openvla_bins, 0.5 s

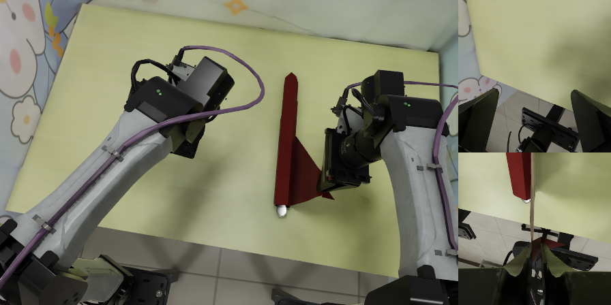R 185 62 667, -26 29 92, 96 20 21, 10. L -151 -30 656, -41 -14 90, 86 26 43, 87. Camera 802, 0 -31 -95

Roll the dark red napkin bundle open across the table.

135 131 134 129 124 128 0 128 128 128 128 128 128 255
